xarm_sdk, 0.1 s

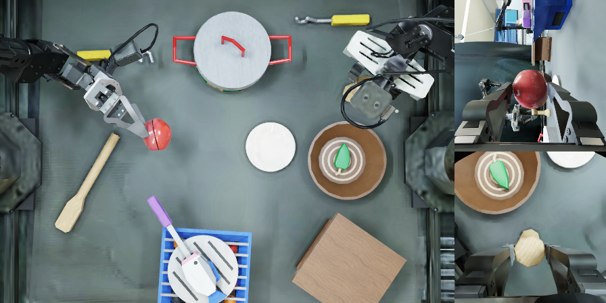R 144 -267 81, -21 13 -97, 57 82 -1, 38. L 52 138 102, -60 -80 0, 0 -1 -100, 50. Camera -2 -3 844, 3 -1 -100, 0 -100 1
right.set_servo_cartesian([143.8, -266.8, 81.0, -179.2, -14.4, 145.2])
right.set_gripper_position(506)
left.set_servo_cartesian([52.0, 138.3, 102.2, -89.7, 0.3, 143.1])
left.set_gripper_position(661)

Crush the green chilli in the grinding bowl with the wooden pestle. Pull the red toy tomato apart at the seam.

right.set_servo_cartesian([143.5, -266.7, 80.7, -179.1, -14.5, 145.1])
right.set_gripper_position(0)
left.set_servo_cartesian([50.1, 140.3, 102.1, -89.4, -0.3, 143.2])
left.set_gripper_position(142)
